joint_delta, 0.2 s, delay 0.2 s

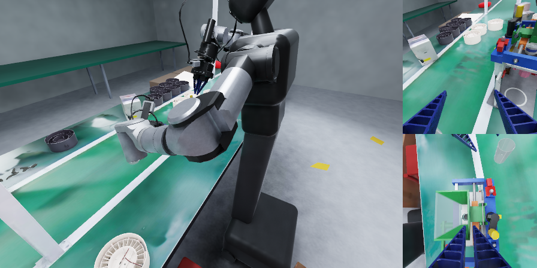R joints -83 -51 50 -126 -89 76 -78, 284 38 314, 7 52 -85, 99 -14 -1, 13. L joints 3 75 -12 -94 -25 -51 22, 366 259 224, 44 -85 -31, -90 -42 -12, 75. Camera -163 769 644, 41 -72 -56, -87 -50 0

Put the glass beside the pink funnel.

R500500500500500500500499 L490421501577512544526515
